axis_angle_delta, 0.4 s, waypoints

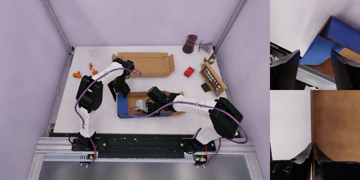R 167 -37 49, 0 55 -83, 100 5 3, 3. L 269 144 75, -10 24 -96, 44 -86 -26, 61. Camera -179 25 966, 49 2 -87, 1 -100 -2

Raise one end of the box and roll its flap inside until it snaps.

right position: 0.5 0.3 0.1; rotation: 0.38 0.00 -0.93 1.6; gripper: 0.0
left position: 2.2 0.6 -0.2; rotation: -0.17 -0.47 -0.86 21.5; gripper: 6.7
